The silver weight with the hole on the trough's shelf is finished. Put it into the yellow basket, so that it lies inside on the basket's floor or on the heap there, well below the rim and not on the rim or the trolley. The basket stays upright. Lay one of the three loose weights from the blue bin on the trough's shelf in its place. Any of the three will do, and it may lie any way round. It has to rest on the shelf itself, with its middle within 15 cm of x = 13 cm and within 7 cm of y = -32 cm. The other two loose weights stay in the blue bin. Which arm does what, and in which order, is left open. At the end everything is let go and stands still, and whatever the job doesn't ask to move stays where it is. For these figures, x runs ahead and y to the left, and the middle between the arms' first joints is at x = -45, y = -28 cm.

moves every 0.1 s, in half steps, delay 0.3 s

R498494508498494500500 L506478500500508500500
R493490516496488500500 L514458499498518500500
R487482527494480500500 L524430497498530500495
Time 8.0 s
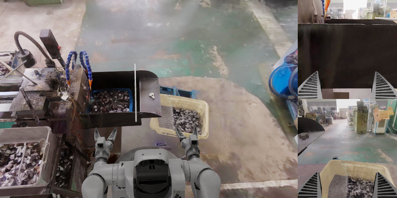C558 R568787374496536593600502503119e556739214 L435786369493535594600501507119e444735205

R482476535494476500500 L532414496498536500495
R480470541494472498493 L538400498498540500493
R478468545494470498493e591620601 L540394500498542498500e422540534
R475464549494470498493e605618632 L542394510498544500494e362548567
R475462549494470496500 L541394518496548502500e315528598
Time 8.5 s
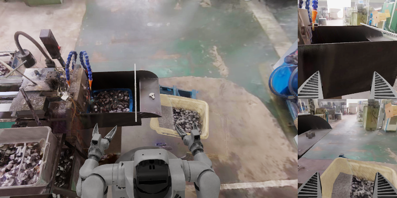C558 R566785380482542589598501520116e566753225 L440769368517537591598501482112e434733208

R473460553492470494494 L534408542492550508493e272486646
R471458557490472493500 L525422563487548513495e272432676
R467452562489476489493 L517448591481546519493e295378707
R462448568489478487495e684416690 L514468613477544521500e340344726
R458452570481484483492e700352689 L513484629475542525494e391324737
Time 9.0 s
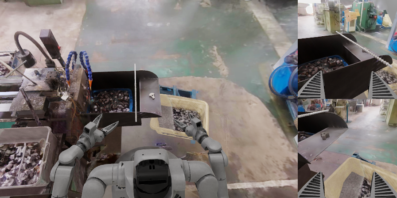C558 R559778390461551577590503544105e591773258 L448750373546542578587498450101e404732228

R452448578475486479495e704286701 L515494635475542527500e445318737
R443440585469492474492e689214706 L511498639476540531493e487366736
R449438591464500470495e659136703 L509488639483534517495e502420724
R490454580472510470500e608198654 L490472612489526525500e504464694
R519456595472524466494e534290690 L471472635486530537500e511478739
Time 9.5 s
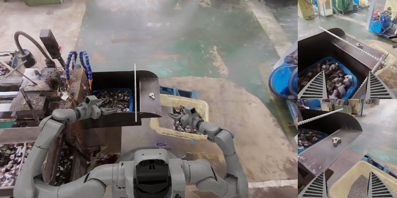C558 R544771399451558565581504558092e616761290 L451751395559562552568496427091e379709268

R522448611476528467494e460382716 L466478654481536547500e529460780
R482438609476524471492e428392726 L475496663477542557492e552434807
R448434609474518469495e411346734 L491510670470550567492e579380825
R422442606470516464492e398296731 L503532664468556580492e607332830
R410450607470516458495e374270726 L504552656467560594500e641292828
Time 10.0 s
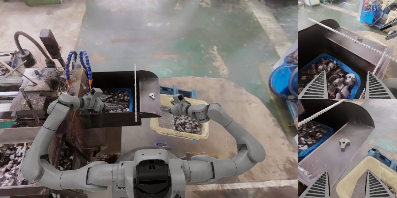C558 R534770408457573553582507556081e626733319 L450758405561567542561494421085e379709292

R414462606470518454494e363262707 L494560644468560604495e666270811
R428472604475520449500e352262682 L475566633472560615500e691258787
R459476600483520449500e362278643 L448558615478554617500e693260745
R483474595492520454500e380304604 L418544604486546613500e690272700
R506464582502518464500e415352562 L393516588495534602500e663298643
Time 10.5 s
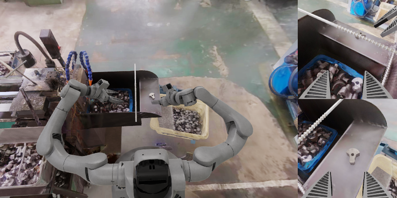C558 R515771415459583538583517553070e614721344 L460770419563574522547486413074e386708320

R507450558509510480500e455414526 L382486578502522584500e627334591
R497466524506502494500 L396458565507512558500e588378547
R498492504 L447444547511506527500e543432514
L491468522506502506500
L500494504
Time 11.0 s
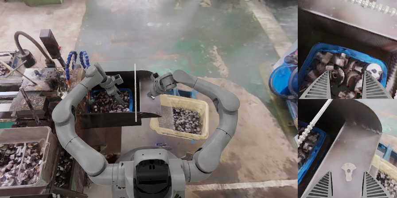C558 R513767427481591537589500545070e598698359 L451780429526597505532497405074e404688345

hold
hold
hold
R500512506 L506510500500496500500
R497524512 L512522503500492500500
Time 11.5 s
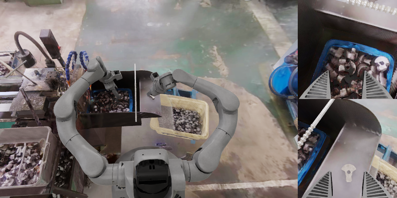C558 R513767427481591537589500545070e598698359 L450776432523597507531500405074e409682346

R495536518 L518534501500492500500
R493544518e496492502 L520540501500494500500e510500507
R493540514e498482500 L516536499e512496507
R491512522 L510522507502498500500
R491506518 L510514507
R495514512 L508518500
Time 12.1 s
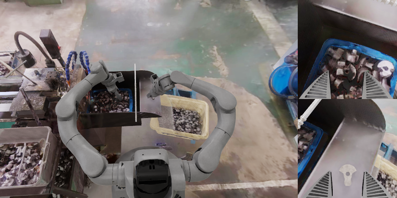C558 R512776430482591536589500545070e596698360 L453784432522597508537500407074e410683347

R496514508e500480498 L506512498
R496512506e500474496 L506510500e508490502
R493492512 L506506500e510486503
R493494510 L504494508
R498500506502500502460 L504494506502500500460
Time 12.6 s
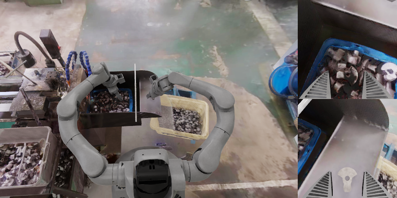C558 R511780432482591536589500545070e595696360 L454788432522597508537499407074e411683348

R498498506502500502460e502490496 L502500502500500500460
R500500504502500500460e502490498 L502500502500500500460
R500498504502500500460 L502500500500500500460
R500500504502500500460 L502500500500500500460
R500498504502500500460 L500500500500500500460
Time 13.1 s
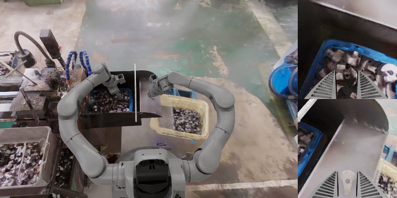C558 R511779432481591537589501545042e595694360 L454787433522597509537500407047e412682348

hold
hold
hold
hold
hold
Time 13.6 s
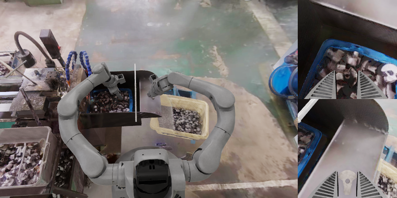C558 R511779433481591538589500545042e596692359 L454787433522597509537500407047e412681348

R504480500 L500484500
R508458500 L502468500
R540446492 L502440500500496500490
R573440490 L500424502
R605466482 L500406504502494500490
R623492477 L500396504
R636510475 L502392506502494500490e531434484
R636516475 L506392506e539432486
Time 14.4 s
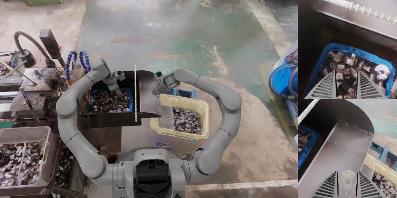C558 R524769431481590538589500545042e604691353 L455774432522597509539499408047e414674347

R634526475 L532388506504496500490
R632532473 L552400501502494500490
R611562476 L574432494500492500490
R593594477 L593454493502494500490
R557622479 L601478489502496500490e562472503
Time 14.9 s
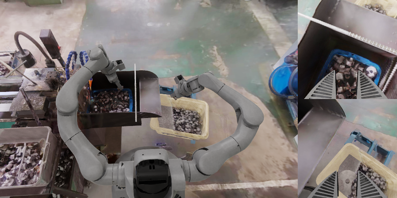C558 R557774427481590539589499545042e621698338 L459750432521597510543500410047e423662344

R533634486 L603492487500494500490e566478505
R517642487 L598492493502494502490
R515642491 L603496489
R513642491 L599514487498496500490
R514644493e492556502 L599526487498494500490
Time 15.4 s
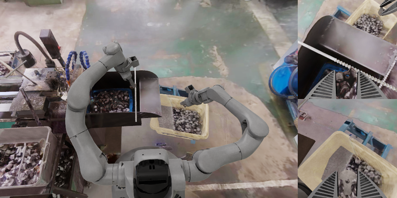C558 R572801425481590539589499545042e628711327 L484743430521597512548501412047e436657345

R513644491e490560505 L583554488e551520517
R513654483 L569576488498496500490e537528520
R511642483 L538580498
R509624490 L522582497
R506606492 L510578495
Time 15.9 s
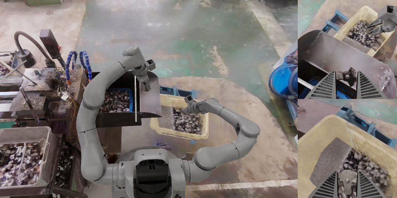C558 R577835426481590539589499545042e626722327 L506752427521597513551500414047e448660349

R507594490 L506572492
R504578492 L504558494e500516508
R502566492e482542505 L502550494e506506504
R500552494e484538501 L506526506
R501548488 L508520502
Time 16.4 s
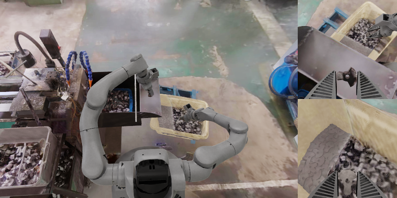C558 R580859425481590539590500545042e622732330 L509771426521597511552499415047e448668354

R501536488 L504520498
R496522500 L504518496e510492497
R496516500 L506510498e516484493
R496512500 L506496508
R496508498 L506496504
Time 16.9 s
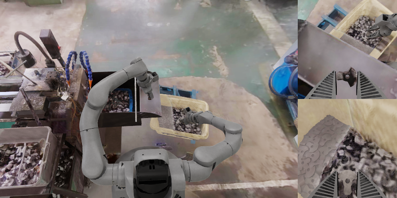C558 R581868424481591538589500545042e620738330 L509778426521597511552498415047e449670355

R496506498 L502502502
R496504500 Le510490495
R496504500 Le510490495
R496502500 L504492504
R496502498 L504494502
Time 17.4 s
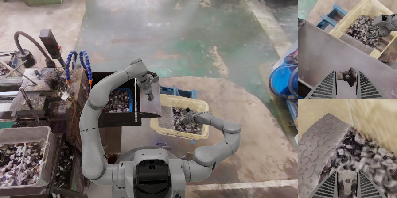C558 R581870425481591538589500545042e619739330 L509778426521597512552499415047e450668354

L502498502
hold
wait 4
R500500500500500500529 L500500500500500502527
R500500500500500500529 L500500500500500502527
R500500500500500500527 L498500500500500500526
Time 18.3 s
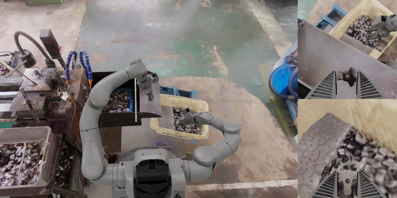C558 R581870424481591538589500545042e619739331 L510778427521597512552499414047e451667353

R500500500500500500505 L496500500500500500506
hold
hold
hold
R500478500 L500484500
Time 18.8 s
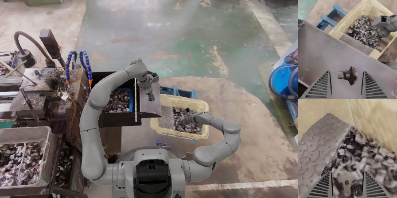C558 R580870424481590538589500545068e619738330 L510777427521597512552500414072e452666353

R500454500 L500468500
R506414504 L500440500
R508388506 L498422502
R508374506 L500412502
R508376504 L500412502e536456466
R508400504 L500428504e536462470
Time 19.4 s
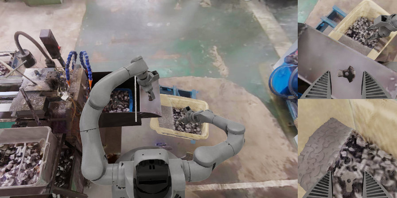C558 R579857424480591537589500546068e622733328 L510768427521597512551499414072e454662351

R506422504e511484487 L508438506
R506458502e504496492 L506468502
R507498486 L504488502
R505510484 L502496502
R503506490
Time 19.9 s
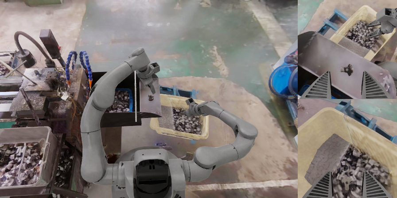C558 R580833427480590540589499545068e627725325 L509753427521597512552500414072e460656346

R503506490
R502506492
R502504494
R502502496
hold
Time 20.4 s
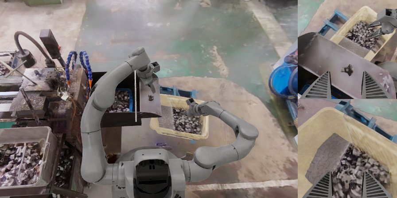C558 R580834425481590539589500545068e627725324 L509753427521597512552500414072e460655345

hold
hold
hold
hold
hold
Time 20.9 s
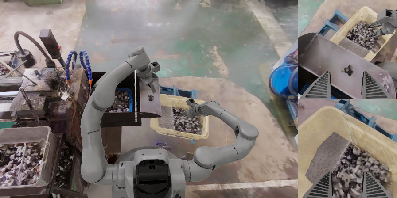C558 R580835425481590538589500545068e627725324 L510752427521597512552500414072e460655345

hold
hold
hold
hold
hold
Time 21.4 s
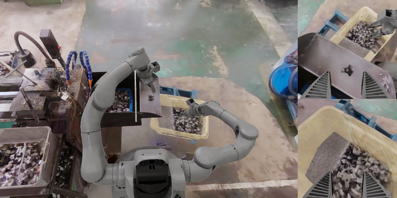C558 R580835425481590538589500545068e627725324 L510752427521597512552500414072e460655345

hold
hold
hold
hold
hold
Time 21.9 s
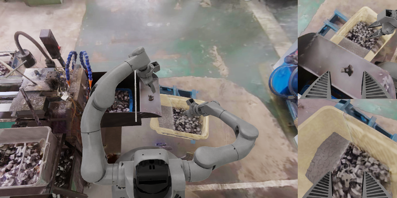C558 R580835425481590538589500545068e627725324 L510752427521597512552500414072e460655345

done
